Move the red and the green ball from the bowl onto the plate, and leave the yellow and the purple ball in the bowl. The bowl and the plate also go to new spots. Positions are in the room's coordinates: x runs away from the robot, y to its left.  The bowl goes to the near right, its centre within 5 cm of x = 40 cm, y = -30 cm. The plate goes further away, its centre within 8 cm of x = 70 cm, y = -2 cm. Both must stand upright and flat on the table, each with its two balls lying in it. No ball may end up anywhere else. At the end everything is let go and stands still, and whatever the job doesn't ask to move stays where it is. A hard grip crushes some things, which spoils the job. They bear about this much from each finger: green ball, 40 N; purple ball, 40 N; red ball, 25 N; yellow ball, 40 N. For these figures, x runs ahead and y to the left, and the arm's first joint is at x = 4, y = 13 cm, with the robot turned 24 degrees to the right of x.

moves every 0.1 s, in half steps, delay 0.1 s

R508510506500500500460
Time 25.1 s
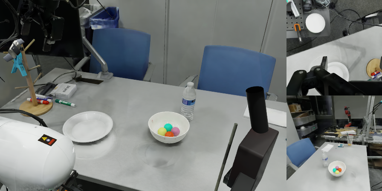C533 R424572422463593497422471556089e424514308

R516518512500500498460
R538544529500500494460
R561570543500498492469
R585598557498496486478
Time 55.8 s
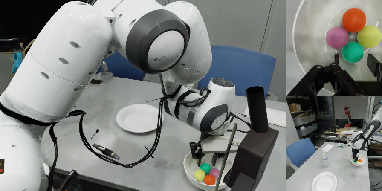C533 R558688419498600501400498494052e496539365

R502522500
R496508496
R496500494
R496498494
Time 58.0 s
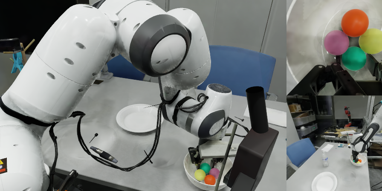C533 R558692418499600500400499493044e497542367

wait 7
R494492498
R490482494
R490452494
R492424496
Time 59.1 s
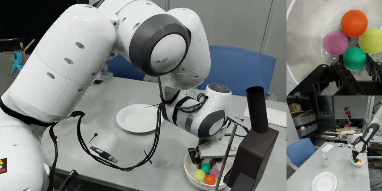C533 R557691418499600500400499493039e496540367

R496400500
R496388500
R492404500
R490426498500502506500
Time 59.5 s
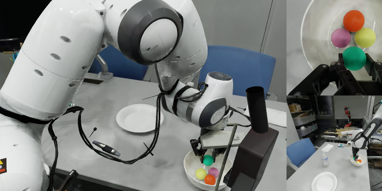C533 R559680419502600500400502493039e492535365

R486458498502500508500
R484480498502500508500
R484492498502500508500
R486496500502498508500
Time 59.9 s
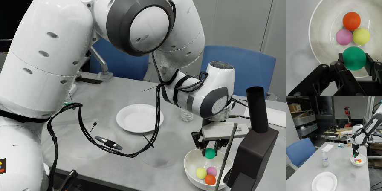C533 R560673418502600500400502493039e489531363

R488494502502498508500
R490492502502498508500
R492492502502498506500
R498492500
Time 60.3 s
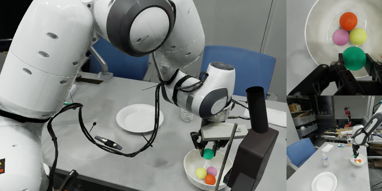C533 R558673418500600500400500493039e489530363

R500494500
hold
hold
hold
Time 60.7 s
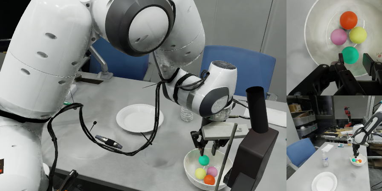C533 R558672418499600501400499493039e489530362

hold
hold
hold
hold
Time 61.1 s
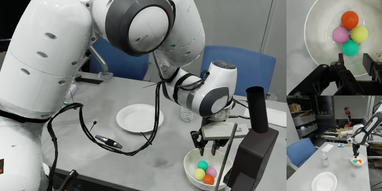C533 R558672418499600501400499493039e489530362

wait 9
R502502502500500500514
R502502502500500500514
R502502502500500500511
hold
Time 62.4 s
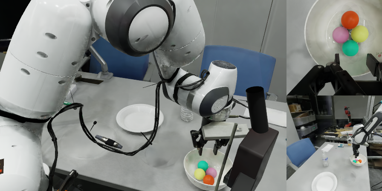C533 R558672418499600501400499493052e489530362

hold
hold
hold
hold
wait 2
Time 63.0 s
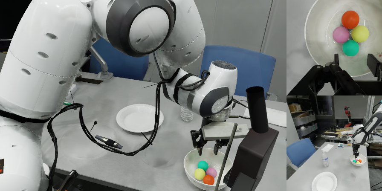C533 R558673418499600501400499493053e489530363

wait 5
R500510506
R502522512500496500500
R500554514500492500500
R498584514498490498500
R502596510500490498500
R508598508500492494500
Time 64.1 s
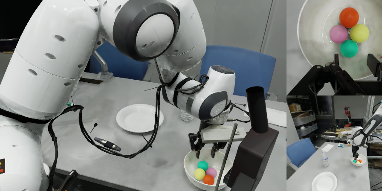C533 R556679420497600500401497490053e492534365

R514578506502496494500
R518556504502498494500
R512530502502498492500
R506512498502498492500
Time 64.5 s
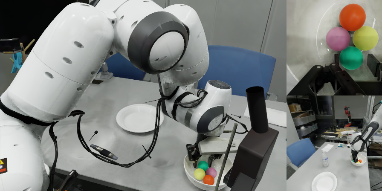C533 R556691420496600500401496489053e496541368

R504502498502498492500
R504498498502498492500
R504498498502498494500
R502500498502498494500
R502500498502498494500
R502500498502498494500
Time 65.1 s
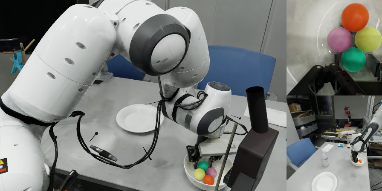C533 R556692420497600500401497488053e497542368

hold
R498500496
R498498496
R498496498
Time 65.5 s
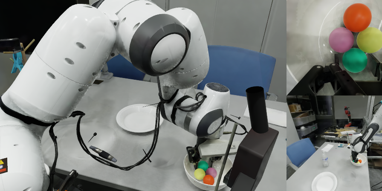C533 R556692420499600501401499487053e497542368

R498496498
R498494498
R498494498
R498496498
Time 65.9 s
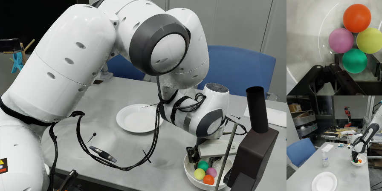C533 R556692420499600501401499488053e497541368

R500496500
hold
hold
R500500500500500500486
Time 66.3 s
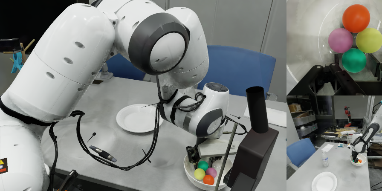C533 R556692420499600501401499488053e497541368

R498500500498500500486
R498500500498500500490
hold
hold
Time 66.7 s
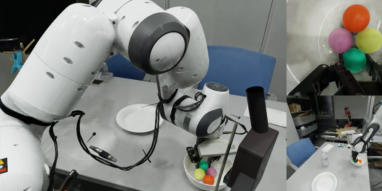C533 R556691420499600501401499488039e496541368

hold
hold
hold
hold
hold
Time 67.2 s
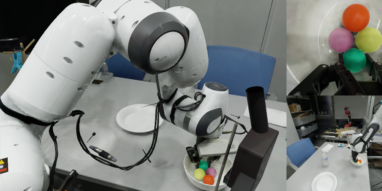C533 R556691420500600500401500488039e496541368

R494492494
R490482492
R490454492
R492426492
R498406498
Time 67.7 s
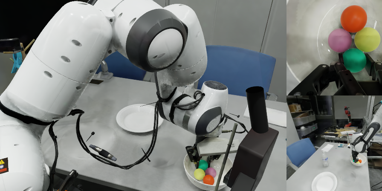C533 R556689419500600500401500487039e495539368

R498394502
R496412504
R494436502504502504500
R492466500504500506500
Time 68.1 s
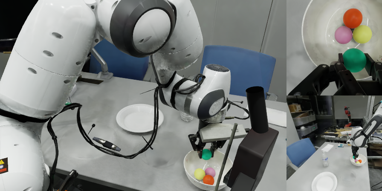C533 R557675420502600498401502487039e489532365

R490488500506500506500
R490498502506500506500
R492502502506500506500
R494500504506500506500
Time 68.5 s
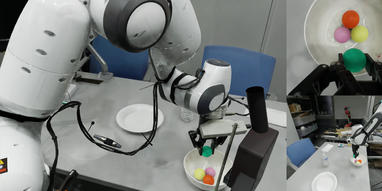C533 R557672419502600498401501488039e487530364

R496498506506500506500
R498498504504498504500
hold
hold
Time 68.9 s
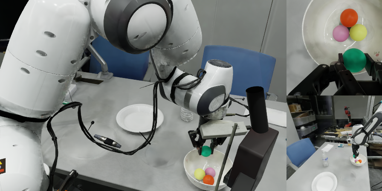C533 R556672419500600500401500488039e488529363

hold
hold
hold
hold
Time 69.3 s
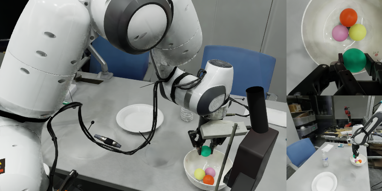C533 R556672420499600500401499488039e488529363

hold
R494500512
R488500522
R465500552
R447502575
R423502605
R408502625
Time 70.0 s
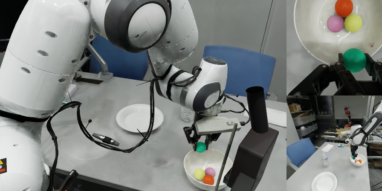C533 R551672426499600501401499486039e486529365

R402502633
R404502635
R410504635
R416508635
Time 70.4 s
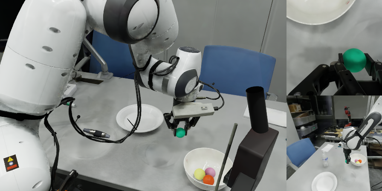C533 R534671446498600501401498486039e481530373

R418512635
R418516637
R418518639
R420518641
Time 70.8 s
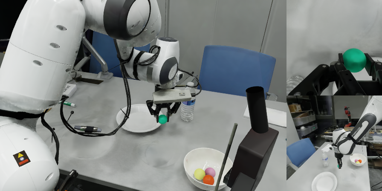C533 R519670466498600501401498486039e477532382

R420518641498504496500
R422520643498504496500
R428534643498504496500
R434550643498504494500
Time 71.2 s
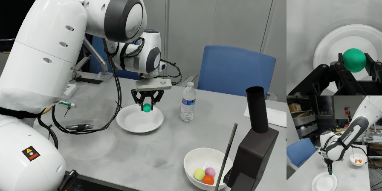C533 R503670486497600501401497486039e473538392

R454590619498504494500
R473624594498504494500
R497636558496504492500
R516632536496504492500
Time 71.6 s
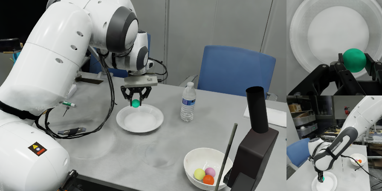C533 R492678501495600501401496486039e470549402

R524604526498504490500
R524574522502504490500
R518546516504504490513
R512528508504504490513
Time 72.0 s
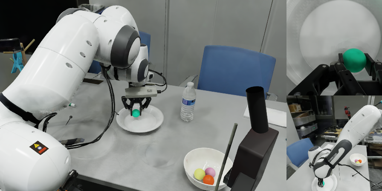C533 R492691502495600499401494487041e472560407

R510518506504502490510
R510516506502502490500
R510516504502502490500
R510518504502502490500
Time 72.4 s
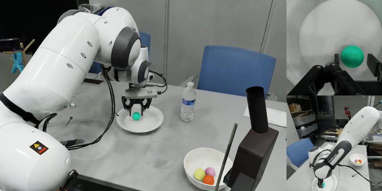C533 R492692503495600499401495487052e472561407

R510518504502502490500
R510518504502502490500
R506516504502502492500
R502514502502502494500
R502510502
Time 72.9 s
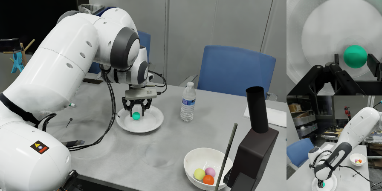C533 R494694503498600500401498487052e471561408

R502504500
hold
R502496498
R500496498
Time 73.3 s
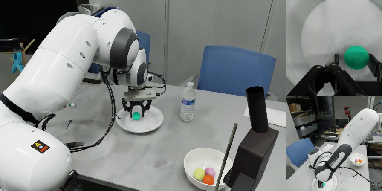C533 R494695503499600500401500488052e471562408

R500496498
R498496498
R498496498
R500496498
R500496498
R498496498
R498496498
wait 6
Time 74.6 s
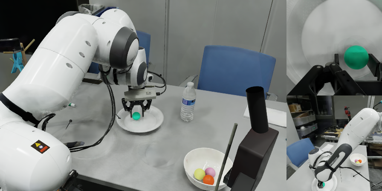C533 R494694503500600500401500488052e470561408

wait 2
R498488494
R496474488
R496436488
R496402492
R508376480
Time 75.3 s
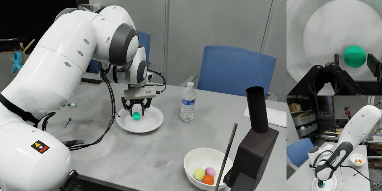C533 R494690503500600501401500488052e470558406

R516362464
R539390423494498504500
R555422391494498504500
R568466361494496506500
